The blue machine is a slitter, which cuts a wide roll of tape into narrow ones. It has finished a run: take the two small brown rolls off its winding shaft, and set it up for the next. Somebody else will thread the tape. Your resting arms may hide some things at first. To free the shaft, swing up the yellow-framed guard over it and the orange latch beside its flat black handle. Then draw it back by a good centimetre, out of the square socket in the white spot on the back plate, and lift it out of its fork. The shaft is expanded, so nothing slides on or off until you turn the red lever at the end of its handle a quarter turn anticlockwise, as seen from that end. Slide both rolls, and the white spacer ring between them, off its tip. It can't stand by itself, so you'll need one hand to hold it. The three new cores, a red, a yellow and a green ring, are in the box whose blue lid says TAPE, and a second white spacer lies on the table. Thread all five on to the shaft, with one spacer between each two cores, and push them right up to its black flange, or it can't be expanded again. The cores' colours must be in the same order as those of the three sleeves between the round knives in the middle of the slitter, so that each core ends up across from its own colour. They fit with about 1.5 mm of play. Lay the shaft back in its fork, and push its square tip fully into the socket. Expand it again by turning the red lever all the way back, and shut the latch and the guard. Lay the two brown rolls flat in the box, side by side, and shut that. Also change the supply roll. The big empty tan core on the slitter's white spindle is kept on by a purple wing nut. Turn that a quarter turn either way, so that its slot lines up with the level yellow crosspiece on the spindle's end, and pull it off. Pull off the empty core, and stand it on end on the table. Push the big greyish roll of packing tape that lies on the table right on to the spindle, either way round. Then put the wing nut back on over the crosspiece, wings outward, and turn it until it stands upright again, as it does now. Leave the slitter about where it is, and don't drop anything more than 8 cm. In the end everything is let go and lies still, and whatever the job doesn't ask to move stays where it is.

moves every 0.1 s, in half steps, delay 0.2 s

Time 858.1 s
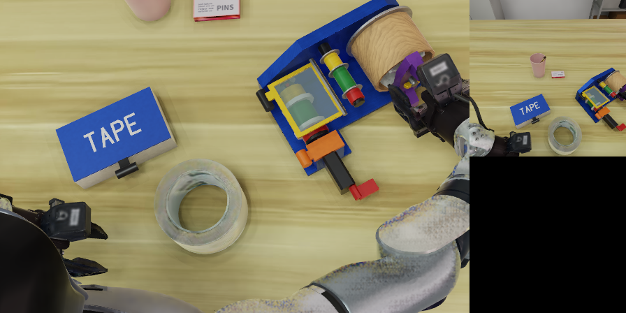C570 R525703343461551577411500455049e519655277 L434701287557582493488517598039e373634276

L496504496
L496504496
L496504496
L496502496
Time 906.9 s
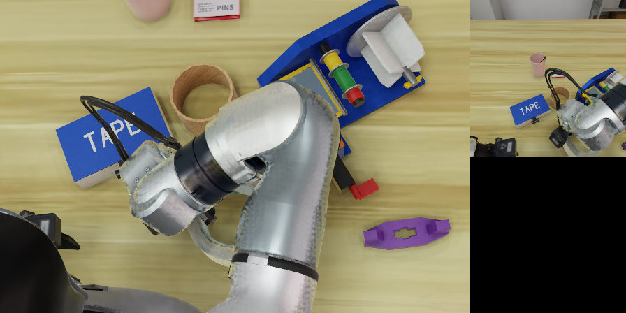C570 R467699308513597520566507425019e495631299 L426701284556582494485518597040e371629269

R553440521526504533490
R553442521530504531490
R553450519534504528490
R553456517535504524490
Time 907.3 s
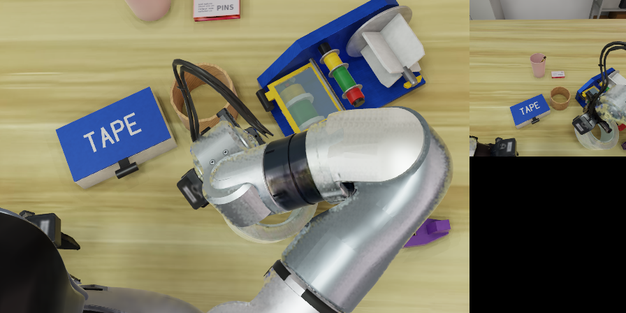C570 R479689313497595532556528422019e515624288 L426701284556582494485518597040e371629269

R527474511523498515490
R528480509523498513490
R543478512531502514490
R569474516541508516490
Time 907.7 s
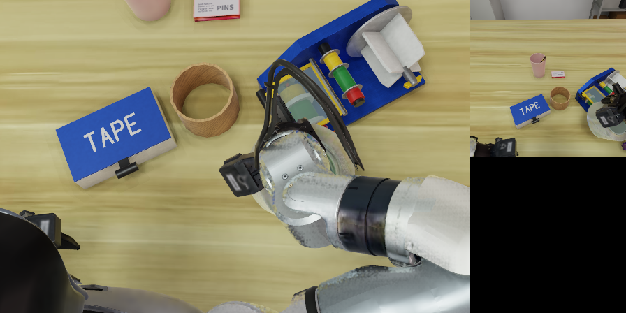C570 R488681317487586549547549426019e526620270 L426701284556582494485518597040e371629269

R565478517541504516490
R565484517543502514490
R569490518543500514490
R571500516543500514490
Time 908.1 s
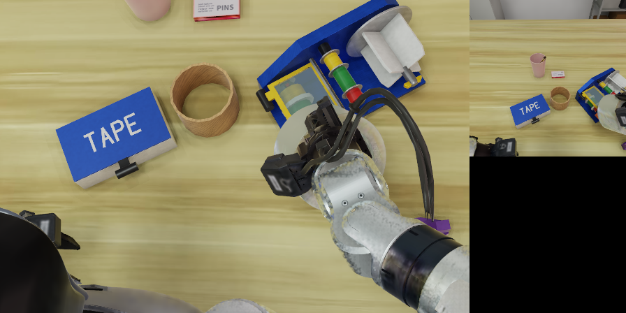C570 R501677320483568571536571440019e529620255 L426701284556582494485518597040e371629269

R575504516543500516490
R577514514543500518490
R579518514543498518490
R581524512543500518490
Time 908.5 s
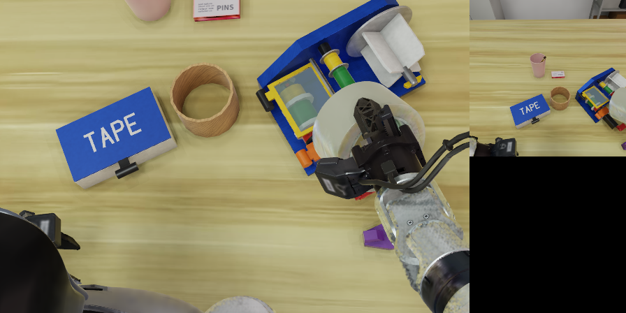C570 R512677323478549584530586458019e529621253 L426701284556582494485518597040e371629269

R579522512541504514490
R563510509530508508490
R557504509530510506490
R548506508528510507490
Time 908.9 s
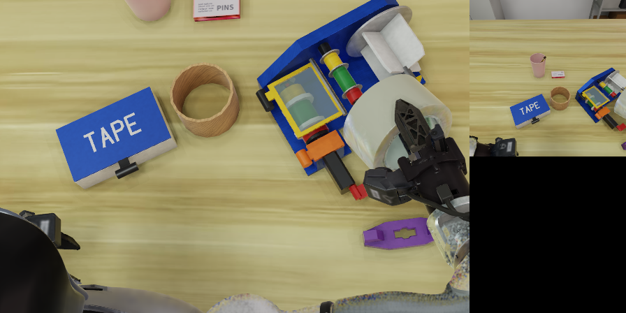C570 R522684325471525592520596481019e529630265 L426701284556582494485518597040e371629269

R544512508526508505490
R545496510524510501490
R536496508522510499490
R532498506520512499490
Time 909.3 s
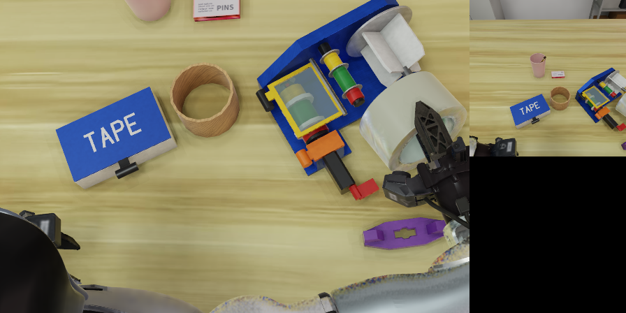C570 R527687326472512595516598492019e528638269 L426701284556582494485518597040e371629269

R530502504518510499490
R530498504518510499490
R530496502516510499490
R530496502516512497490
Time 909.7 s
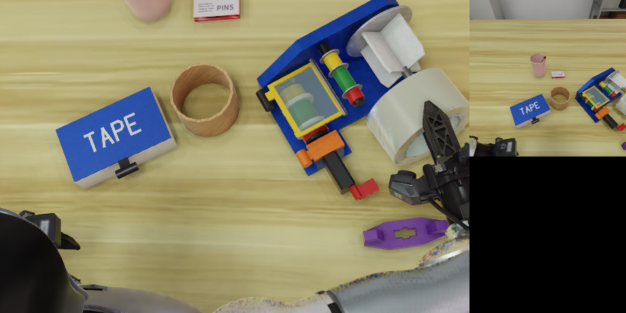C570 R529689328475503597514599501019e526645270 L426701284556582494485518597040e371629269

R526494501512508497490
R520490501508506496490
R518488499506504496490
R514490497504504496490
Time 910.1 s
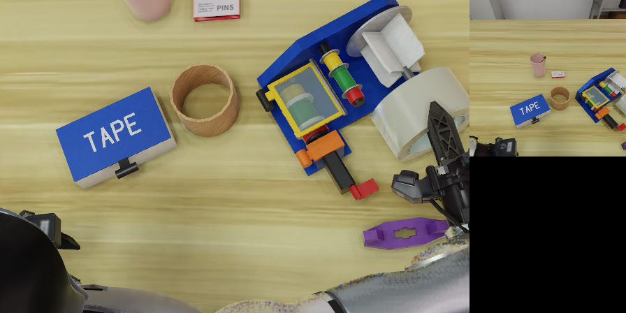C570 R531690328478496597513599506019e525651271 L426701284556582494485518597040e371629269

R516490499504504496490
R516492497502504496490
R512494499
R506498498
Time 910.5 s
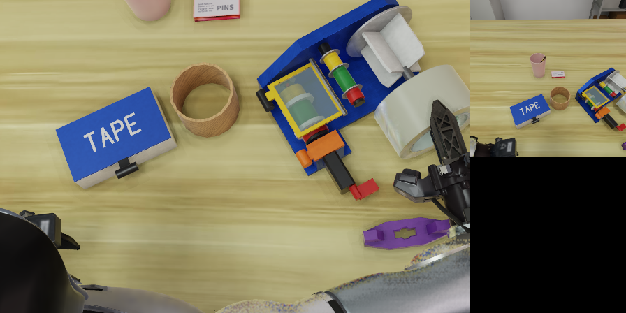C570 R532689328478496598513599507019e525651271 L426701284556582494485518597040e371629269

R504496500
hold
hold
hold
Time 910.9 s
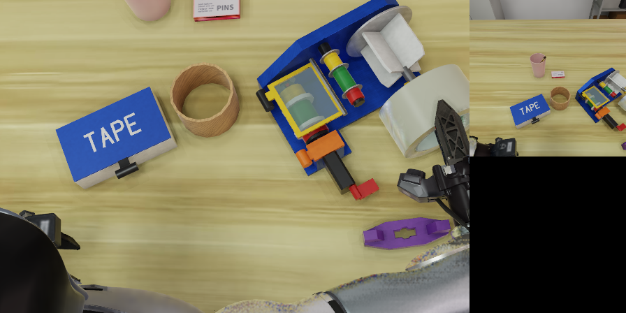C570 R533689328479496598514599508019e525650270 L426701284556582494485518597040e371629269

hold
R495500510
R491500516
R491502520
R489504519
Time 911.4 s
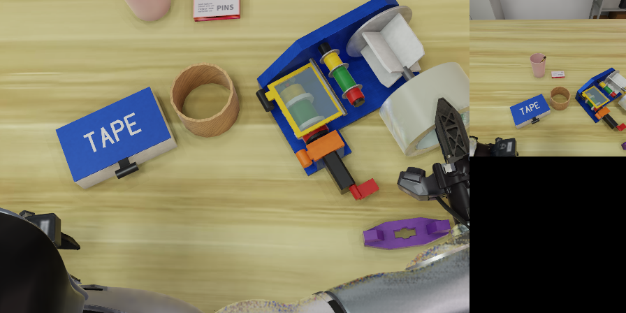C570 R533688329479495598515599508019e525650271 L426701284556582494485518597040e371629269

R491500518
R493498518
R491500516
R491502514
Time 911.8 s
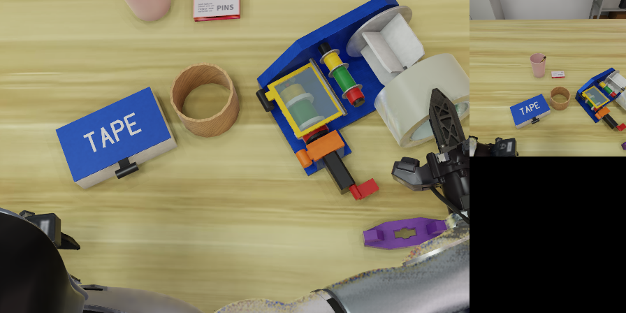C570 R531688332479496598515599507019e524650272 L426701284556582494485518597040e371629269

R495498510
R496500506
R498498504
R498500504
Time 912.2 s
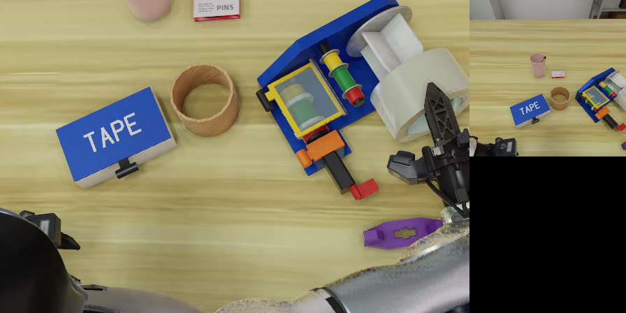C570 R530689333479496598515599507019e524650273 L426701284556582494485518597040e371629269

R498500504
hold
hold
hold
hold
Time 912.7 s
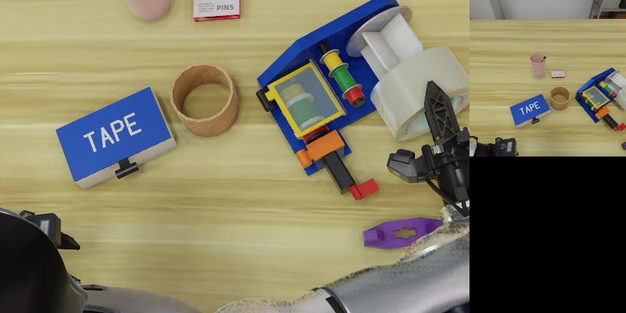C570 R530689334479496598515599507019e523651273 L426701284556582494485518597040e371629269

R496500506502500502490
R495502512502498502490
R495502512
R497502510
R497500510
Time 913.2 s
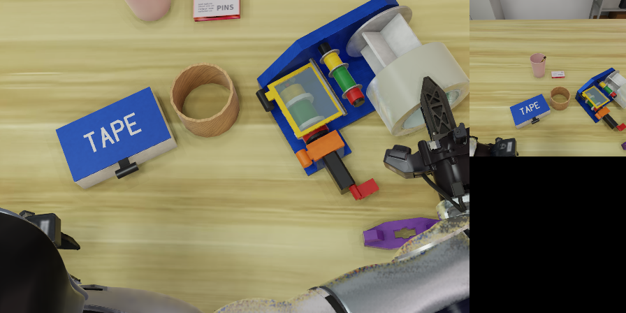C570 R529688336478494597514599509019e523652274 L426701284556582494485518597040e371629269

R495500512
R496498508
R498500504
hold
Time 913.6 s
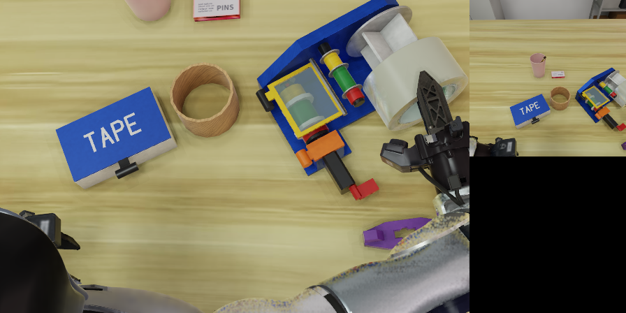C570 R528689337478495597513599508019e522652275 L426701284556582494485518597040e371629269

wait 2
R497500510
R491500518
R489498525
R489498525
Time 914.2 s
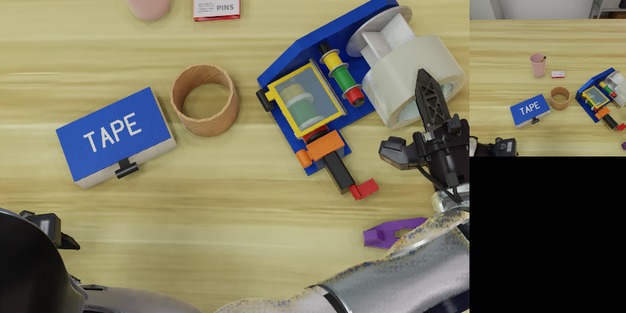C570 R528689339478495597514599508019e521652275 L426701284556582494485518597040e371629269

R489498527
R489498527
R493498516
R495498514
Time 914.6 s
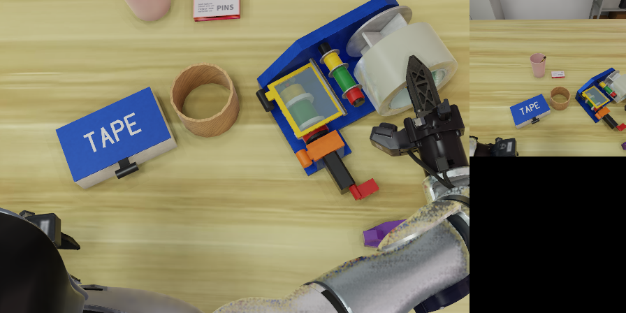C570 R525689343478495597514599508019e520653277 L426701284556582494485518597040e371629269

R495498516
R493498518
R493498516
R495498516
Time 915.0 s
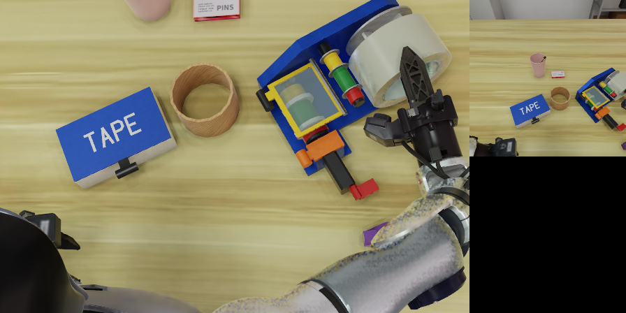C570 R524689346478495597514599508019e518654278 L426701284556582494485518597040e371629269

R493498516
R497498514
R498498508
R500498504
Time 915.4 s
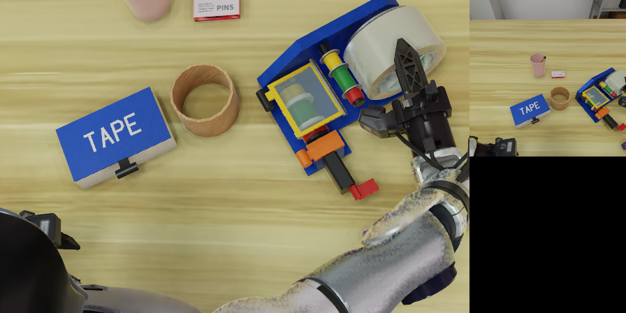C570 R523689348478495597514599508019e517656279 L426701284556582494485518597040e371629269

hold
hold
R502498500502500502514
R502498500502500502511
R502498500500500500509
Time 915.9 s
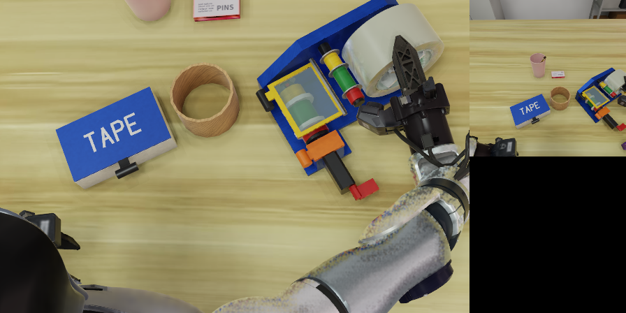C570 R522689349478495597514599508020e516656280 L426701284556582494485518597040e371629269

R498506498
R496508498
R498504498
R505504488
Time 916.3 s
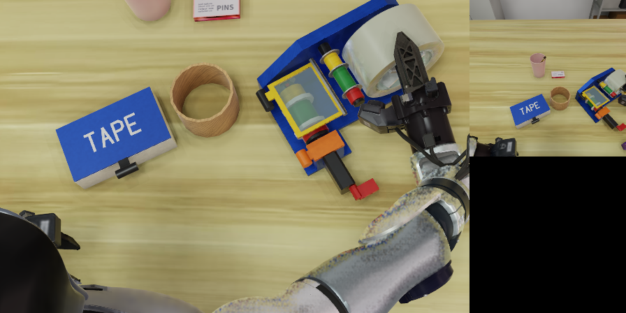C570 R522688349479494597513599509030e516656280 L426701284556582494485518597040e371629269

R511506475
R514504467
R514504465
R510506467496500500500
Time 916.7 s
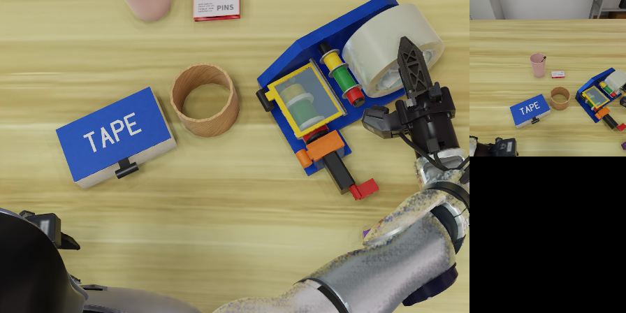C570 R524688347478494597513599509030e517655279 L426701284556582494485518597040e371629269

R510508469494500498500
R508510470486502497500
R506510470482504495500
R504518464472508493500
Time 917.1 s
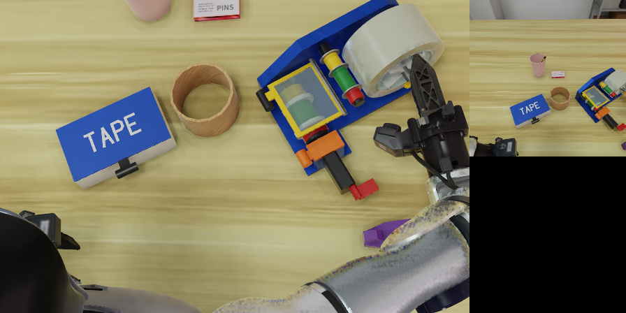C570 R527689341479498598515599506030e522650276 L426701284556582494485518597040e371629269

R500530458466510492500
R496530458466512492500
R492532462468512494500
R490528468472512493500
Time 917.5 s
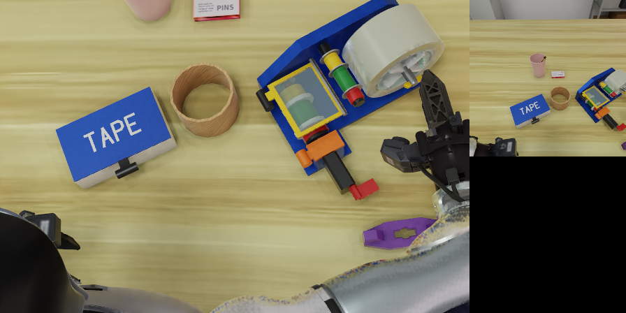C570 R530691335487515598521597488030e526642274 L426701284556582494485518597040e371629269

R491520478482506497500
R493516482486506497500
R493514484486506497500
R495512484484508495500
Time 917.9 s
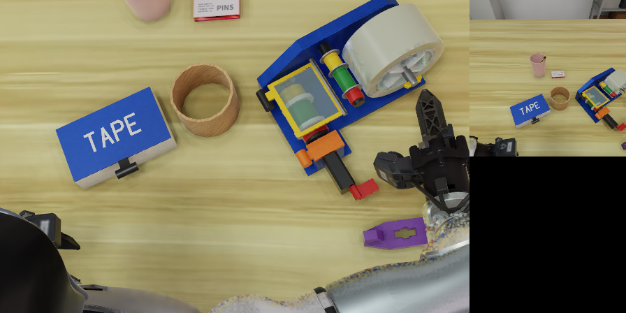C570 R530694331493527596523594475030e527637272 L426701284556582494485518597040e371629269

R493514482484508497500
R495516480484508497500
R495512484488506499500
R495508490492502500500
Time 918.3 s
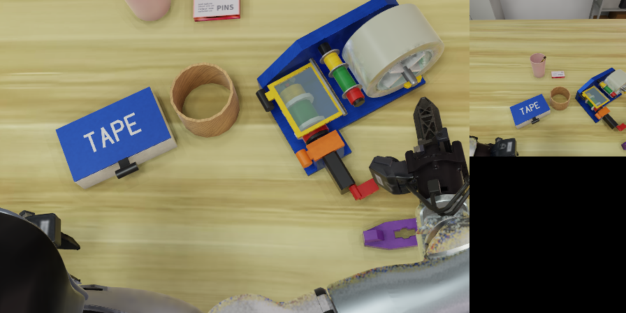C570 R530696329498535594525591466030e528635271 L426701284556582494485518597040e371629269

R494504496
R494502498
R494502498
R494502496
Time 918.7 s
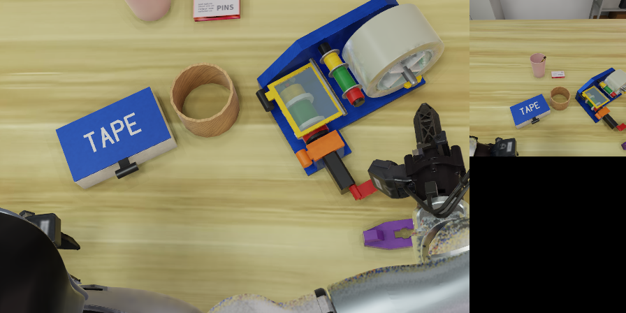C570 R530697328500539592526589462030e528634271 L426701284556582494485518597040e371629269

R494502498
R496502498
hold
hold
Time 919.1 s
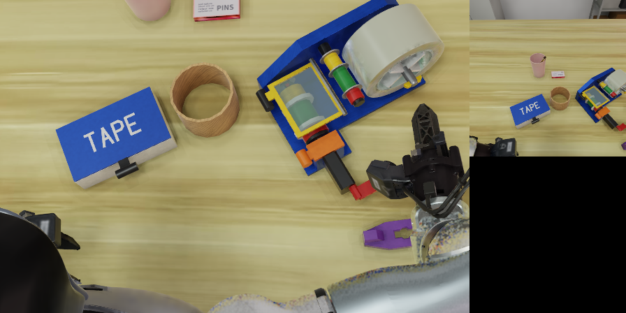C570 R529697327500539592525589462030e528634271 L426701284556582494485518597040e371629269

R495508488488506495519
R495514476478512491519
R492518468467516488510
R494522462463518488500
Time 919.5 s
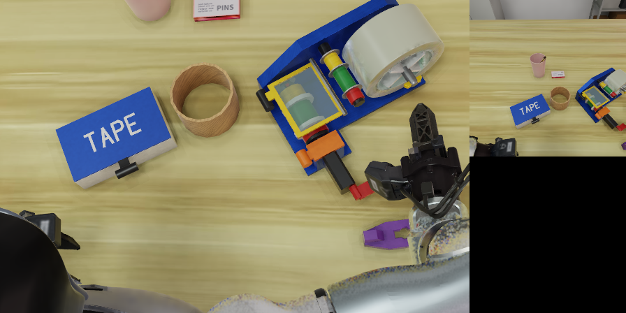C570 R529697326502543590525587458043e528633271 L426701284556582494485518597040e371629269

R492520458461520486500
R494520454461520486500
R494518452459520486500e500494502
R494516454459518486500e498496506
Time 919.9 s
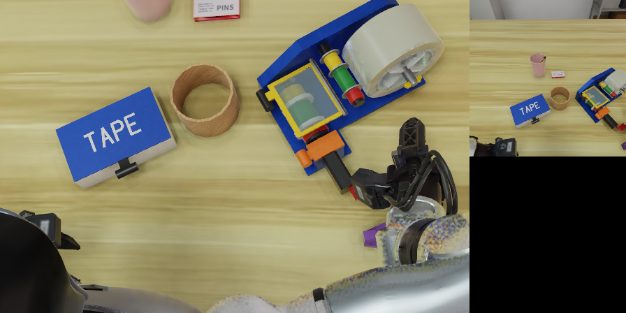C570 R527700320514560579526574438048e528630271 L426701284556582494485518597040e371629269

R490510460461516486500
R490508460461514486500
R494510456461516488500
R496510454461516488500
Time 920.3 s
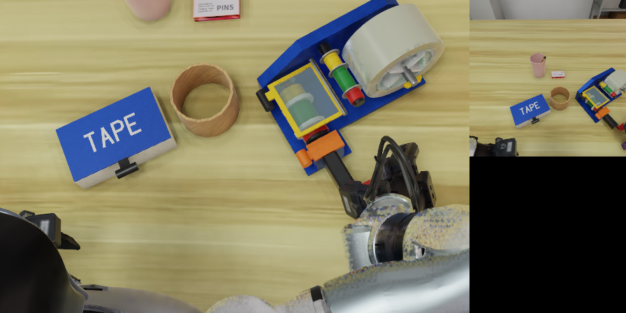C570 R527703312528576559524554420048e527629273 L426701284556582494485518597040e371629269

R496512454459516486500
R496512454459516486500
R498514456461516486500
R500514458465514486500
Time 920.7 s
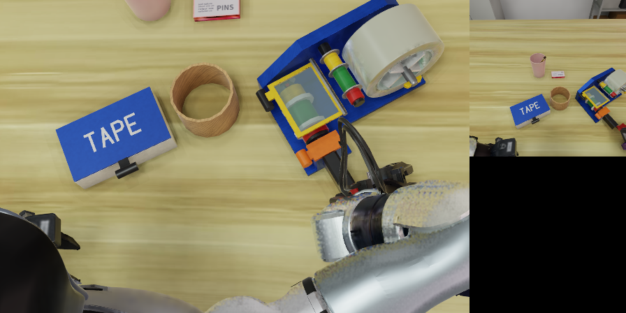C570 R525706303540586533519528406048e524630279 L426701284556582494485518597040e371629269

R502516466469512488500
R504516470473512487500
R503514476479510489500
R501512482484508491500
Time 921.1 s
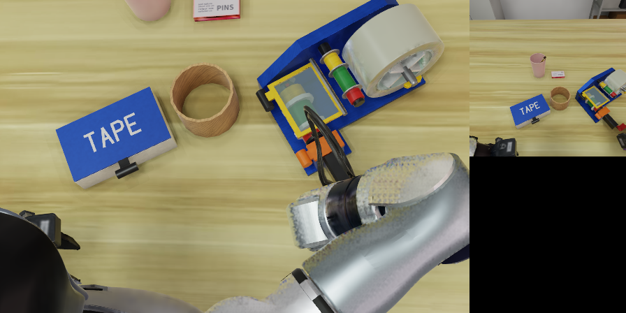C570 R525709297546587515515510402048e520632284 L426701284556582494485518597040e371629269

R501510490492504494500
R502510498
R502512500
R500514502
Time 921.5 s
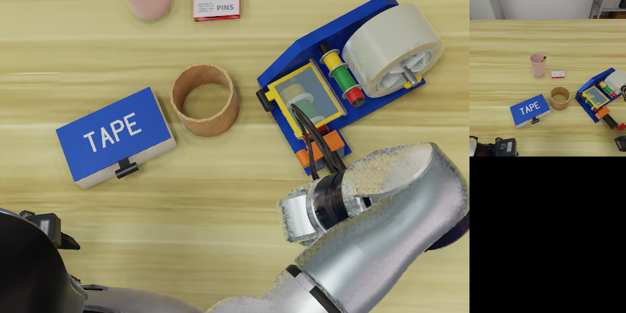C570 R525711294550586506511500401048e518635287 L426701284556582494485518597040e371629269

R500518502
R498518504
R498514506
R498512506
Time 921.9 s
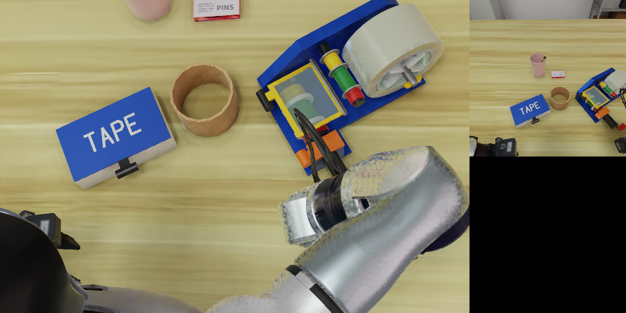C570 R525714293551586504510499401048e517637287 L426701284556582494485518597040e371629269

R498514506
R498516506
R498514506
R498506506
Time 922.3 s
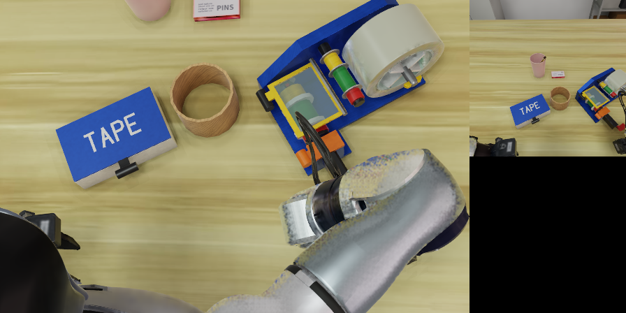C570 R525716293551586504510499401048e517639287 L426701284556582494485518597040e371629269

R498502506e492498508
R498500506
hold
hold
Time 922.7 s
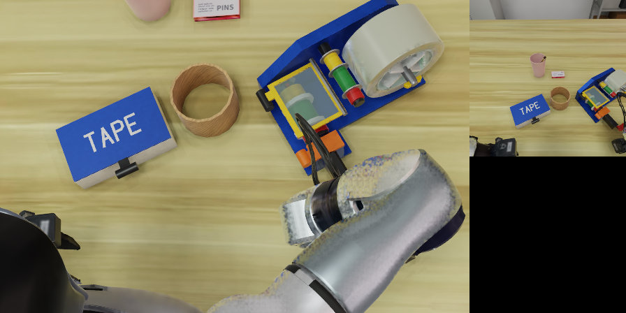C570 R525718294551586506511500401048e516640288 L426701284556582494485518597040e371629269

hold
hold
hold
hold
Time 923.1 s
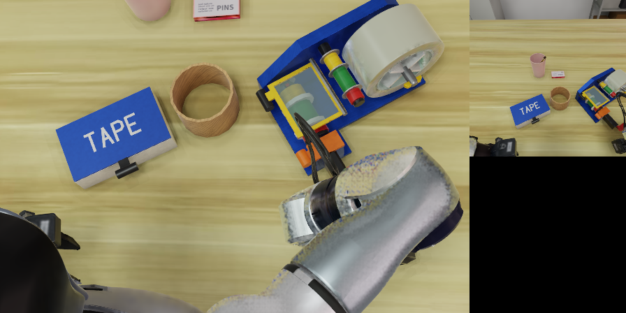C570 R525718294551586505511500401048e516640288 L426701284556582494485518597040e371629269

hold
hold
R500500500500500500460
R500500500500500500460
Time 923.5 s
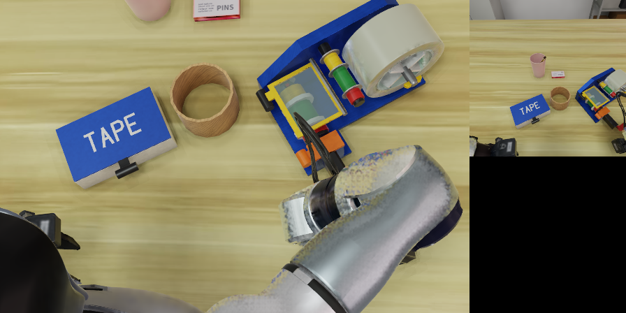C570 R525718294551586505511500401048e516640288 L426701284556582494485518597040e371629269

R500500500500500500466
R500500500500500500467
R500500500500500500467
R500500500500500500467
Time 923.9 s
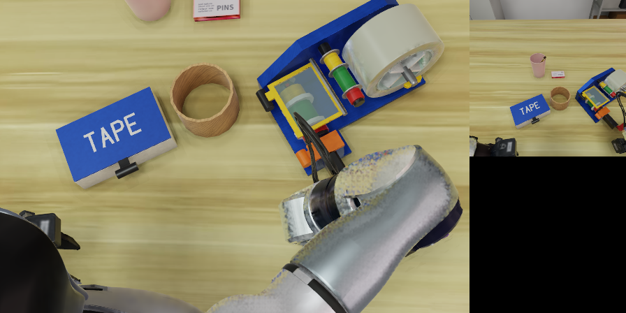C570 R525718294551586506511500401034e516640288 L426701284556582494485518597040e371629269

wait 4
R500490500
R500482500
R500474498
R502470494
R510476499506500502490
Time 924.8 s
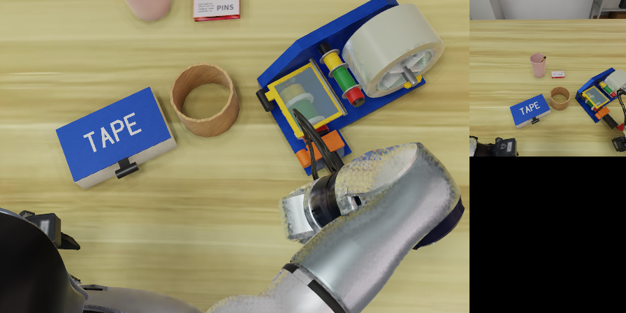C570 R525716295551586507511501401034e516638288 L426701284556582494485518597040e371629269

R516482507514498505490
R523486517524494507490
R521486527531492510490
R522488531537490510490
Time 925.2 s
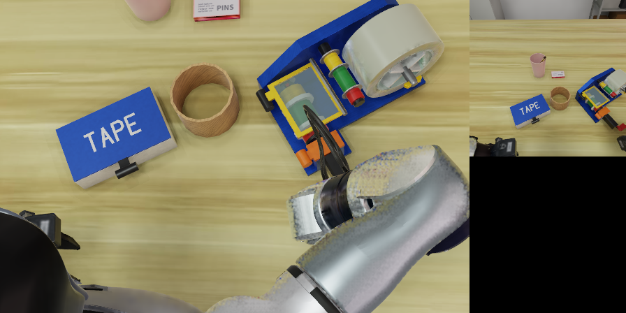C570 R528712295550586511510506401034e519634286 L426701284556582494485518597040e371629269

R522488535539490512490
R520488541543488512490
R520488543543488514490
R516488547545488514490
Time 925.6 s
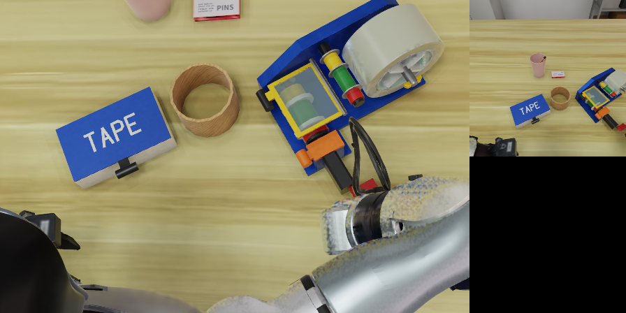C570 R533709301544584531512529405034e524631278 L426701284556582494485518597040e371629269

R515486551545488514490
R509486554545488514490
R509482558547488514490
R507482556547488516490
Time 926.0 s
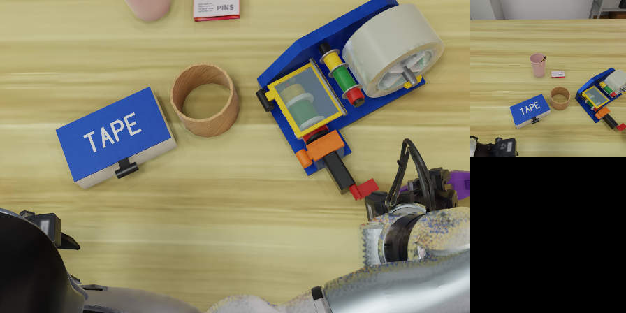C570 R536707308535576554514553416034e528631272 L426701284556582494485518597040e371629269

R507480556547490516490
R505478556547490516490
R503478556545490514490
R501480554547490514490
